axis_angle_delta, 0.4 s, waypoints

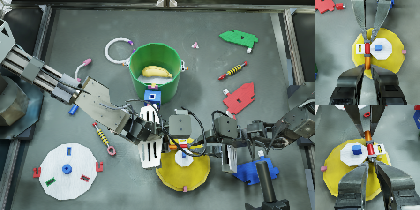R -124 -80 75, 1 87 -50, 100 -1 0, 8. L -126 -11 84, 5 -49 -87, -100 -7 -1, 11. Camera -374 3 836, 44 2 -90, 3 -100 -1

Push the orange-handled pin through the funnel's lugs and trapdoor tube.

right position: 0.2 -0.7 0.0; gripper: 0.8
left position: 0.0 0.0 0.1; rotation: -0.93 0.34 0.14 0.3; gripper: 0.0
